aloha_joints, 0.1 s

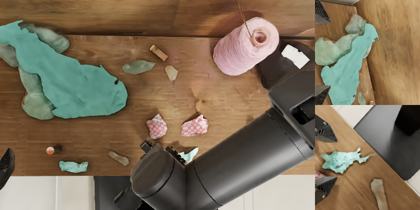R joints -90 -14 123 -134 -41 67 19, 207 -25 30, 0 0 -100, 71 71 0, 67. L joints 55 8 46 -160 23 47 -34, 270 341 208, 79 -20 -58, -26 -96 -4, 108. Camera 306 -3 708, 7 -4 -100, -1 -100 4
[0.967, 0.147, 0.810, -2.792, 0.395, 0.826, -0.596, 1.00, -1.570, -0.241, 2.152, -2.330, -0.722, 1.175, 0.329, 0.62]

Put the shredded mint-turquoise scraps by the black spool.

[0.967, 0.147, 0.810, -2.792, 0.395, 0.826, -0.596, 1.00, -1.532, -0.238, 2.170, -2.299, -0.666, 1.167, 0.350, 0.62]
